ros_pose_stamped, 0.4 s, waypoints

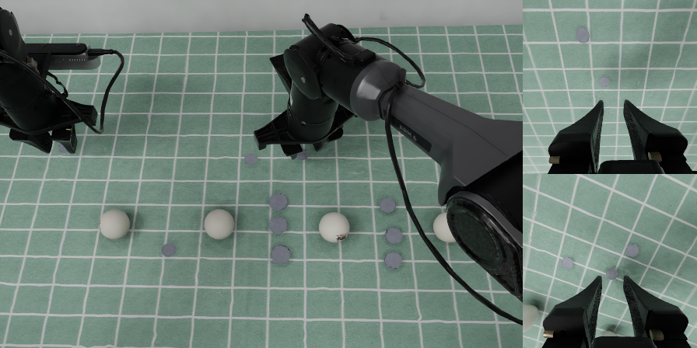R 404 -45 34, 12 4 -99, 35 -94 1, 32. L 402 298 53, 2 1 -100, -2 -100 -1, 28. Camera 10 -13 689, 47 4 -88, 0 -100 -4
right_pose: {position: {x: 0.4036, y: -0.0454, z: 0.0343}, orientation: {x: -0.982, y: -0.177, z: -0.065, w: 0.009}}
right_gripper: {position: 0.0323}
left_pose: {position: {x: 0.4023, y: 0.2982, z: 0.0532}, orientation: {x: -1.000, y: 0.011, z: -0.008, w: 0.003}}
left_gripper: {position: 0.0285}

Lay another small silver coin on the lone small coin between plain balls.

right_pose: {position: {x: 0.4050, y: -0.0440, z: 0.0353}, orientation: {x: -0.982, y: -0.174, z: -0.070, w: 0.014}}
right_gripper: {position: 0.0322}
left_pose: {position: {x: 0.4253, y: 0.3142, z: 0.0351}, orientation: {x: -1.000, y: -0.003, z: -0.014, w: 0.004}}
left_gripper: {position: 0.0276}
